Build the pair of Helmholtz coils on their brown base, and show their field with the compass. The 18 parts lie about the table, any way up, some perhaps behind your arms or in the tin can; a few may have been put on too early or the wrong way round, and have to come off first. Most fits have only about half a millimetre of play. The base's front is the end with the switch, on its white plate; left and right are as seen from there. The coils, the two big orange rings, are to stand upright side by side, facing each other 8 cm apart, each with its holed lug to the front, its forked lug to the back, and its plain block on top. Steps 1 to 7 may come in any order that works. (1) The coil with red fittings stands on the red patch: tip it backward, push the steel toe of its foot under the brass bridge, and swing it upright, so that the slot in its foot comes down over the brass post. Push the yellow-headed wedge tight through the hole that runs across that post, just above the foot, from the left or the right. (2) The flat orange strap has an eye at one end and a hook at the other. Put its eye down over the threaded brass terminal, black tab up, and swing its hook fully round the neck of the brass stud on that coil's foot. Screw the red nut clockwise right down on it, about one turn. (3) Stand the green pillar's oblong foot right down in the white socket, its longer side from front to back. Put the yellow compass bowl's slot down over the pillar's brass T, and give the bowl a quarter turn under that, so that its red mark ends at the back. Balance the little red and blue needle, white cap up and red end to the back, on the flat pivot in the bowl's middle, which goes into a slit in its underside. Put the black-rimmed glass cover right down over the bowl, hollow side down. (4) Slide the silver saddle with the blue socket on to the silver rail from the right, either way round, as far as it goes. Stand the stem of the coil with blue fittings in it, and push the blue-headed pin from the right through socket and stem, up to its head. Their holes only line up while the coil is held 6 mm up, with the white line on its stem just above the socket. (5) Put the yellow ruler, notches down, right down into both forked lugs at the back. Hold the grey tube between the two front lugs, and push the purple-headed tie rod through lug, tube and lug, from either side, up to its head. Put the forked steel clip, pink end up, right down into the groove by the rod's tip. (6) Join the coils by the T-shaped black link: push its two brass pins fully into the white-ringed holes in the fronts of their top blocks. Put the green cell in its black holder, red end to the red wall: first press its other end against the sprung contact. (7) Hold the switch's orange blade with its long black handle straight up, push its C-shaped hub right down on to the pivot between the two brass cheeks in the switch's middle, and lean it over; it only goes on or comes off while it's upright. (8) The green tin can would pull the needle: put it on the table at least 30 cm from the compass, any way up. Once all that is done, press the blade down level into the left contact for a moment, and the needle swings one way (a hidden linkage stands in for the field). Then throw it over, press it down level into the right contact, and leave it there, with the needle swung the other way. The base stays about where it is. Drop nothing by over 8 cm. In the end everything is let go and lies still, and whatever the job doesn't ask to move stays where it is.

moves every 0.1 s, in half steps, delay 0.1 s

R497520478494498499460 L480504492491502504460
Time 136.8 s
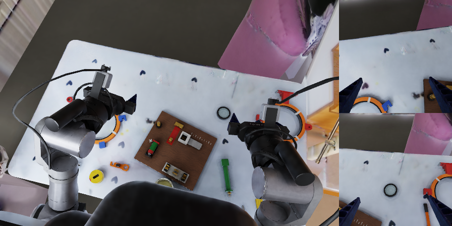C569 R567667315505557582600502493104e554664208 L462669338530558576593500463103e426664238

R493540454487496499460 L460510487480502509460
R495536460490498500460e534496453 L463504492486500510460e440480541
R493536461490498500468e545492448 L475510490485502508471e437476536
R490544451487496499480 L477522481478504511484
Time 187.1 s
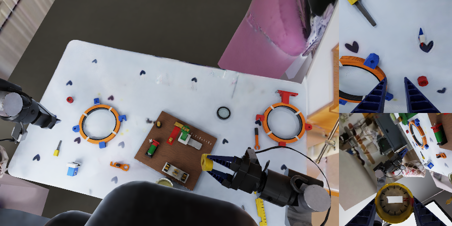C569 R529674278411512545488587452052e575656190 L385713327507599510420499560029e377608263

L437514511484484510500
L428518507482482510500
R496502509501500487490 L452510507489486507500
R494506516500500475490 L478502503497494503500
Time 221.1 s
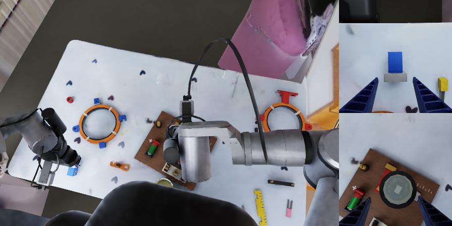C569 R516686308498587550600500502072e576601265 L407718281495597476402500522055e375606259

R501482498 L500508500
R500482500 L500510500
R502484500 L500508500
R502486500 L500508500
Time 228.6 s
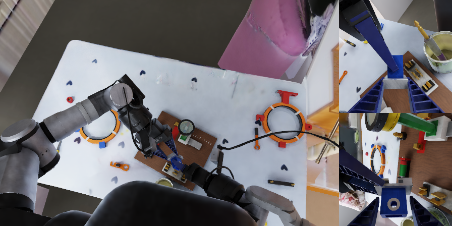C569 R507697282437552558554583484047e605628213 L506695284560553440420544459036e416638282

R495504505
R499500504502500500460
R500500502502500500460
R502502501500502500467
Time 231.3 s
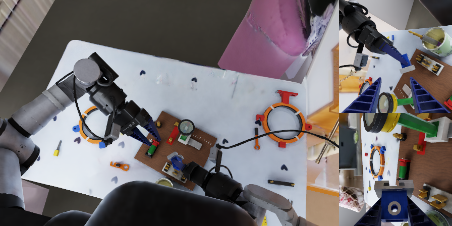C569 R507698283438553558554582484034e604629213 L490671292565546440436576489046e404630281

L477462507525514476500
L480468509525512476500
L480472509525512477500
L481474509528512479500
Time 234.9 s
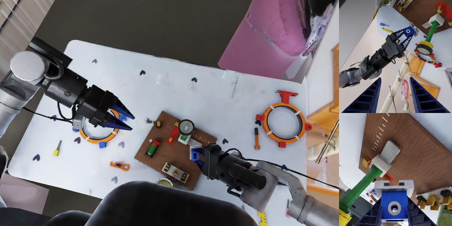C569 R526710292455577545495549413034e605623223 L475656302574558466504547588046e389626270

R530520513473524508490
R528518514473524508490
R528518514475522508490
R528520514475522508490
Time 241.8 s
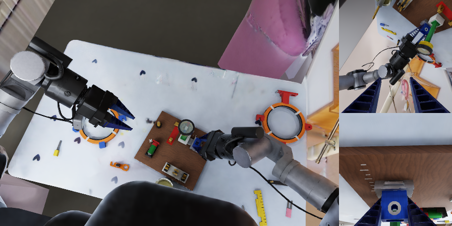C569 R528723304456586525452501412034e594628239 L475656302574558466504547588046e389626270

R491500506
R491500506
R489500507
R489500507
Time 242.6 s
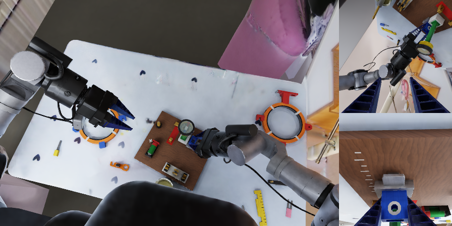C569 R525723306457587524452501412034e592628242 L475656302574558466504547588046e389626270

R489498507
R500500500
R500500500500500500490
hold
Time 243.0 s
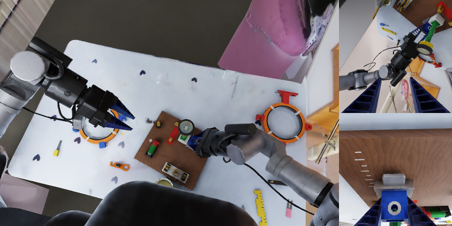C569 R525723306457587524452501412034e592628242 L475656302574558466504547588046e389626270

hold
hold
hold
R500500500500500500514 L497500505512504497500
R500500500500500500514 L494500508521508495500
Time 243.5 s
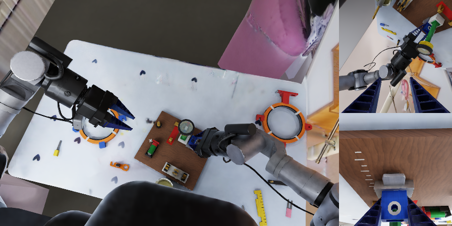C569 R525723306457587524452500412034e593628242 L475656302574558467506544590046e388626270

R509480494500500500512 L492500510529510493500
R520458489 L493500512533512492500
R533450490501498498500 L493500512535512492500
R535452490501496496500 L493502512535512494500
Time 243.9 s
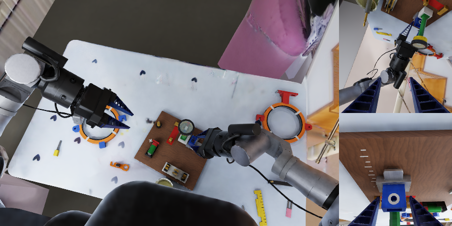C569 R528717305457587524452501412046e596624240 L473656305575561474515521596046e387626268

R552470492499492488492 L492502510534512494500
R567484498500488482492 L493502512534514496500
R574494501501486477495 L493504512534514498500
R577500502500486475500 L495504512533512498500
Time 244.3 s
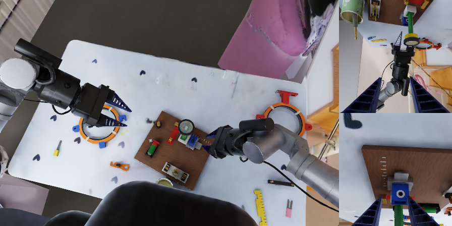C569 R541713303466592521460506409039e600617239 L472657307575565483525496597046e386627265

R552502502500492484500 L497502507520508499500
R554502504500492484500 L497502505520508499500
R566504501499488478500 L494502510529512499500
R554502504500492484500 L496502507520508499500e502514491
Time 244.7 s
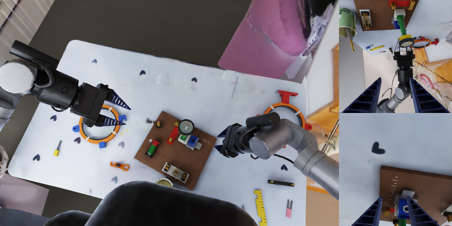C569 R553713304478596518469511406039e601614240 L470658309574567490533478592046e385628263

R552502502500490484500 L497502507520508499500e504514491
R568504500501486479500 L496504507528512497500
R554500504500492484500 L496502507520508499500
R553502500500492484500 L496502507520508499500
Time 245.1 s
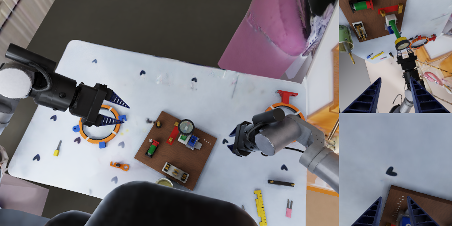C569 R563714304488598517477514404039e601612240 L469659311574568496538465586046e385630261

R564502501501486479500e501500498 L494502510529512499500
R554502502500492484500 L496502507520508499500
R551502500498494484500 L496502507521508501500
R566504499499488478500 L494504510528512504500
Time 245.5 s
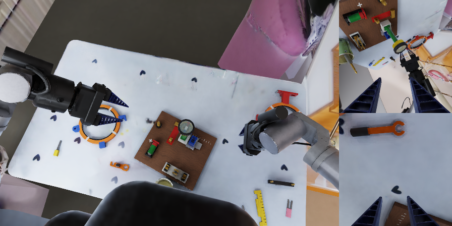C569 R574714304499599517487517402039e601611240 L468659313573568502544450575046e384630259

R552502502500490484500 L497504507519510502500
R551502500500490484500 L497504507519510504500
R568502500499488480500 L492504510528512506500
R553502500498492484500 L495502505521510503500
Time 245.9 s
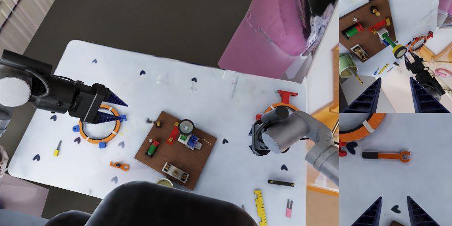C569 R586715305511598517499518402039e602610240 L467660314571569508551440561046e384631258

R554502502500492484500 L496502507519510504500
R564502501501486479500 L494504510527512508500
R553500500500492484500 L496502507520508506500
R553500500500492484500 L495504505520510506500
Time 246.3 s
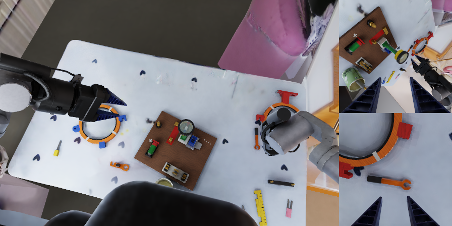C569 R597715305522596519507517402039e602609240 L466661316570571514558434548046e383631256

R566502503499486480500 L492506510527514508500
R551502498498490484500 L495502505518510506500
R551500500500492484500 L495502505518508506500
R564502501501488479500 L492504510527512508500
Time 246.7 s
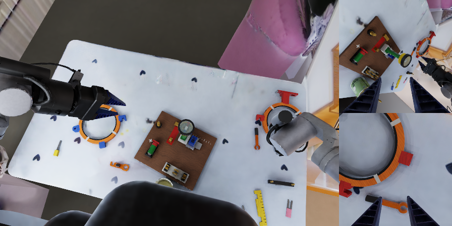C569 R607715306532592521518516403039e602609240 L464662318567571520564431532046e383632255

R553502498500492484500 L496504507520510506500e504512489
R546504495499494486500 L495502505517508504500e504512491
R547504497499492486500 L495502505517510504500
R546504495499492486500 L495502505515508505500
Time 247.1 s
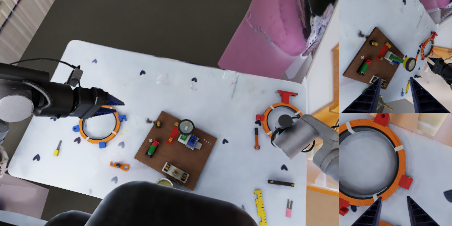C569 R618715306541588524526514404039e602610240 L463662319566571525569430517046e382633253

R534504496500494490500 L497502505513506503500
R528504495498496492500e502512491 L499502504511506504500
R525504494498496492500e502512491 L499502502509504504500
R519504495501498494500 L499500502509504502500
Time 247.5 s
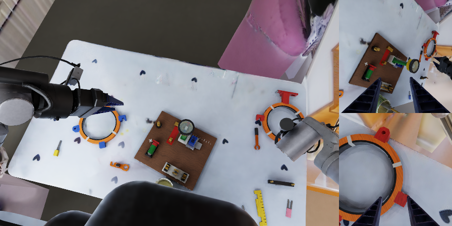C569 R624715306546585525531511406039e602611239 L462663320565571529572431508046e382633252

R516504496499498496500 L498500500507504503500
R516504496499498496500 L499500502504502501500
R514504497499498496500 L500500502504502501500
R513504495499498496500 L499502502507502503500
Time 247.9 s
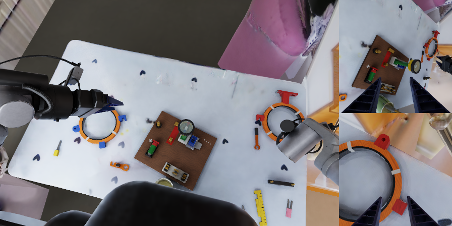C569 R626715306548583527533511406039e602611239 L462663320565570530573431504046e382633251

R513504495499498496500 L499502502507504503500
R511504495
R505504495
R503504495
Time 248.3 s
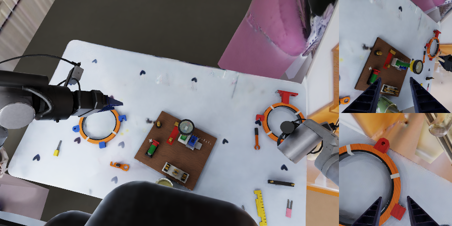C569 R628715306549583527534510407039e602612238 L462663321564570531574432501046e382633250

R501504496
R501502496
R501502494
R501502494
R503502495
R503502495
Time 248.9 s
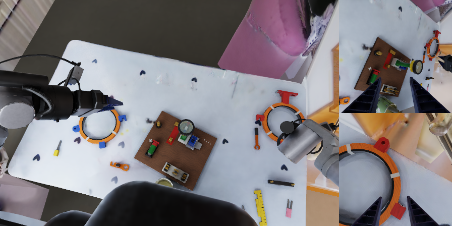C569 R628715306549583527534510407039e602612238 L462663321564570531574432501046e382633250

R503502495
R503502495
R503502495
R503502495
R503502495
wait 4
R507520504
R514538509
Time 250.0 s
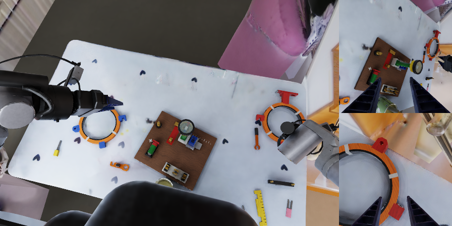C569 R628716306549583527534510407039e601613239 L462663321564570531574432501046e382633250

R512534505
R511526504
R510524506
R507524504
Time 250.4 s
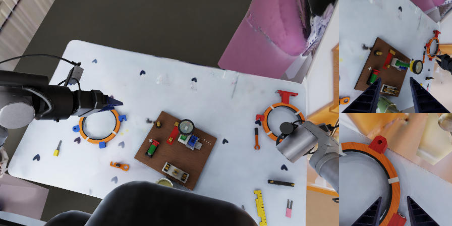C569 R631723308549583527534510407039e599617241 L462663321564570531574432501046e382633250

R507516504
R502508501
R502508501
R503510503
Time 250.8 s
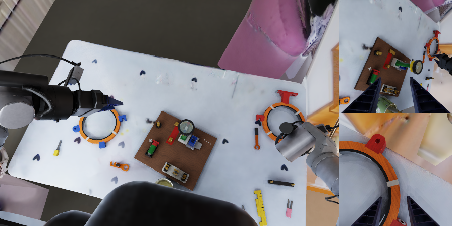C569 R632725308550583527534510407039e597620242 L462663321564570531574432501046e382633250

R503512503
R505512503
R504514501
R502508501
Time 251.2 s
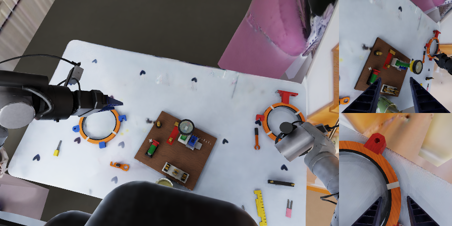C569 R633728309549583527534510407039e596621243 L462663321564570531574432501046e382633250

R500504500500500500462
R499500502500500500462
R499500502500500500476
R498500500500500500483
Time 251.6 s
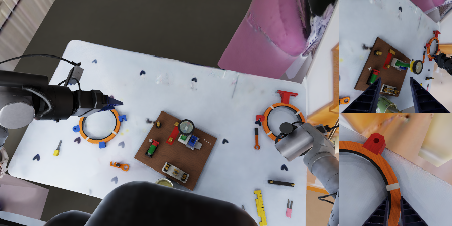C569 R633728309550583527534510407018e595622243 L462663321564570531574432501046e382633250

R498500500500500500483
R498500500500500500483
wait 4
R497472505500496500490 L502498500500500500482
R496442509500494498490 L504496501502500500482
R500440516501494498490 L504498499502500501490
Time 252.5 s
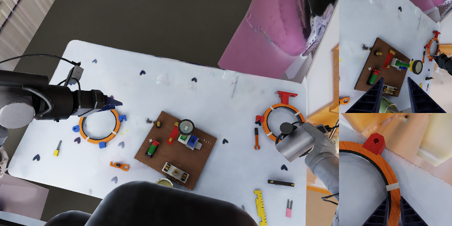C569 R633723308550583526536508407018e597619242 L462663321564570531573432501029e382633251

R492456537502482491490 L504498499502502501500
R491462547500472484490 L504496499502502501500
R489462556502466481490 L506496501505502503500
R489466556502466481490 L506496501505502503500
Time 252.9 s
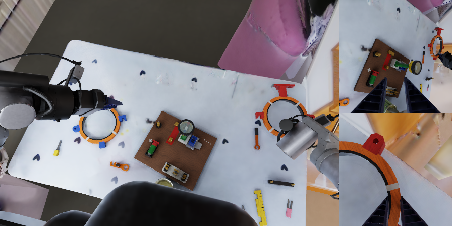C569 R632715316552577536552504415018e598615243 L463662321564570533574433498028e382633251

R490468554500466482490 L508496500505504503500
R489468556500466482490 L506496501505504503500
R489466556500466482490 L508494500507504503500
R488468554500466482490 L508494500507502503500
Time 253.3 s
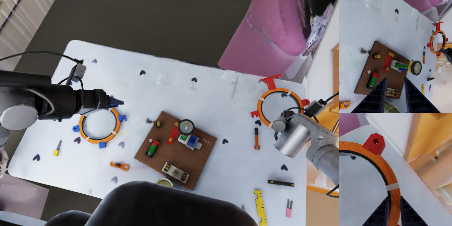C569 R630710326552571548571494430018e598613245 L464661322564569534575434494028e382633252

R488466554502468481490 L508494500507502503500
R486464553502468481490 L508494500507504503500
R481462552501468479490 L510494500507504503500
R478460553501468477490 L508494500507504504500
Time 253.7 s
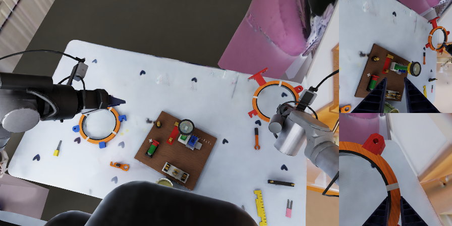C569 R628703336550563560584483449018e597612246 L466659322564568536576435489028e383633253

R471460550501470477490 L508494500505504505500
R467458551503470477490 L509494502505502503500
R467458551503470477490 L508496500507502503500
R468460549501470477490 L510494500507504503500
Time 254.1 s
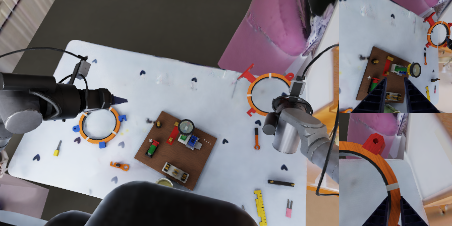C569 R622696345545555570589467468018e595610248 L468658323563568538577438485028e383633254

R468458549501470477490 L510494500505504503500
R468458549503470477490 L508494500507504504500
R464458548503470477490e497500503 L508496500507504504500
R464458546502470475490 L508494500507504503500
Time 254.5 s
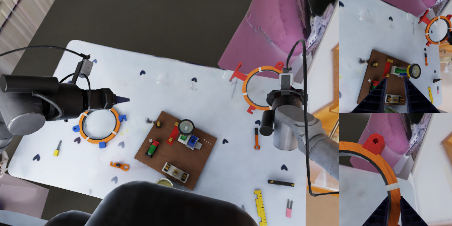C569 R615688355538547580587452488018e594609250 L469657323562568539577440480028e383632255

R459458543505472476490 L508494500507502503500
R456460539505472476490 L508494500507502503500
R450456539504472474490 L510494500505504503500
R449456537504472474490 L508494500505504503500
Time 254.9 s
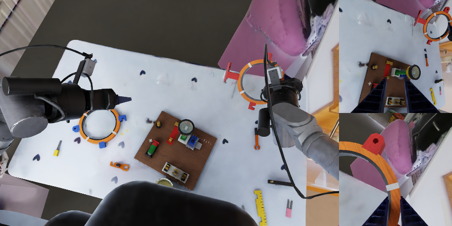C569 R607680362529539587577436503018e593609251 L471655323562567541578442477028e383632256

R445456538506472474490 L508494500507504504500
R447456535506472474490 L508494500507504504500
R446458533506472474490e497500503 L508494500507504503500
R446456533506472474490e499502502 L508496500507502503500
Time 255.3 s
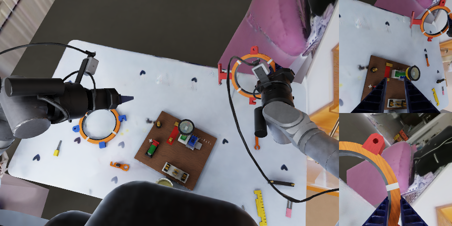C569 R596672369516532593561422516018e592607253 L473653324562566542578444472028e384632257

R443460528507474476490 L510494500507502503500
R442462524507474476490 L510494500507504503500
R436460524506474474490 L508494500507504503500
R433462520508474473490 L508494500507504504500
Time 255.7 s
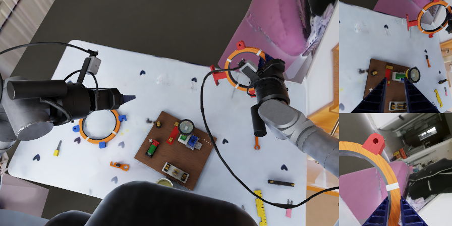C569 R584665373504526596542412522018e592607253 L474652324562565544578447468028e384632258

R458474512505484486490 L506496499
R459478510505484486490 L506496499
R446468513507478478490 L506496501505502503500
R458474512505484485490 L504498501
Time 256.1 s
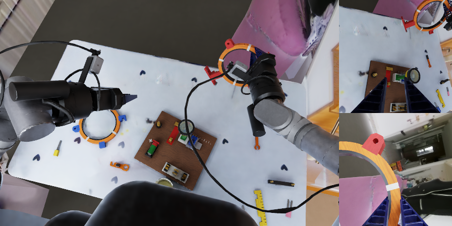C569 R574661376493523597525406524018e591606254 L476651324561564546579449465028e385631260

R455474511505482486490e500502500 L506498499504502501500
R443470510507476478490e500504500 L506496501505502503500
R461478507505486486490 L506496499
R458480504505484488490 L506496499502502501500
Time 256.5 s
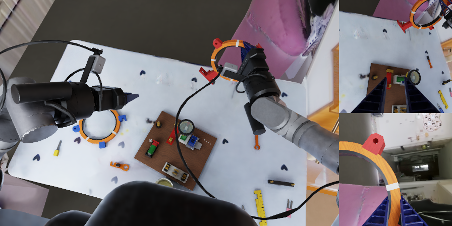C569 R564657377483521596512404524018e590606255 L477650324561564547579451463028e385631260

R439474502508476480490 L506496501505504503500
R453478503507484486490 L504498501
R451480499507484486490 L504496501505502503500
R437480496508476482490 L506496501507502503500
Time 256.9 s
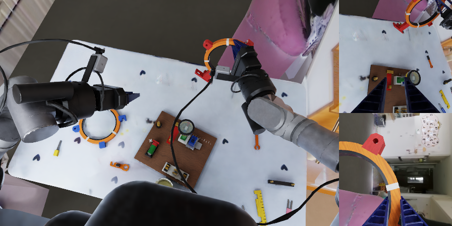C569 R555654376473520594497402520018e590605256 L478649325561563547579453460028e386631261

R450482497505482486490 L506498499
R454480497505484486490 L506498499502502501500
R438478492506476482490 L508494500505502503500
R450482496505480486490 L506496499
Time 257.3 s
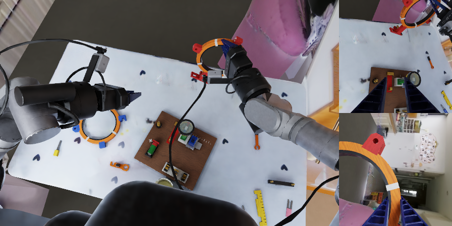C569 R542652375460521589482403515018e589604256 L479648325561562549579456458028e386631262

R451484493505482488490 L506498499504502501500
R440484488506476484490 L504496501505502503500
R450484489505482488490 L506498499
R452486487505482488490 L506496499504502501500
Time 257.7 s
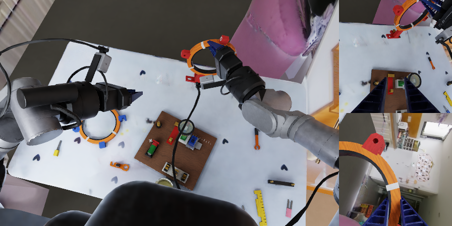C569 R532651372450523584471405509018e588603257 L480647325561562550579458455028e387631263

R439490477506474484490 L506496501505504503500
R451490483505480488490 L506498499
R453490482504480489490 L504498501504502501500
R442494473503474485490 L504498501505502503500
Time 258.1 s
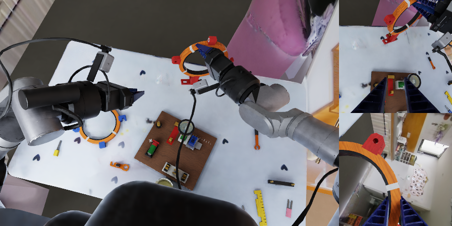C569 R522651367440526576462408502018e587601258 L481646326562560551578460453028e387630264

R454492478503480487490 L504498499
R455494474504480489490 L506496499505502503500
R446498463503474487490 L506496501507502503500
R454496470504478489490 L506498499
